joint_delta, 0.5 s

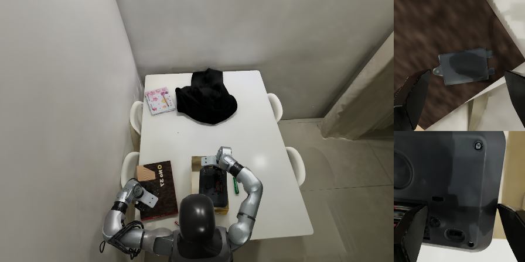R joints -111 -47 85 21 33 44 83, 316 -93 143, -13 19 -97, 99 -8 -15, 67. L joints -50 97 -50 -3 -12 -22 -78, 204 248 78, -12 -19 -97, -86 52 0, 73. Camera -94 23 1164, 54 -3 -84, -4 -100 1

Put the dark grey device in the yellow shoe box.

R453551554572549461504473 L500500500500500500500501
